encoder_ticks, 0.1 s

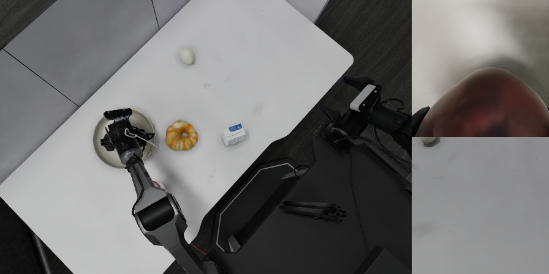R joints 3 -4 -27 -2 63 1, 101 -311 240, 87 0 -49, 1 -100 2, 100. L joints -19 131 -106 9 62 16, 471 192 51, 13 9 -99, -58 -80 -15, 71. Camera 161 141 1138, 12 -13 -98, -72 -69 0
2084,1998,1746,2021,2770,2058,100,1832,3540,847,2146,2749,2232,71

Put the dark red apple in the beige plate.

2084,1998,1746,2021,2770,2058,100,1832,3545,873,2150,2714,2222,61
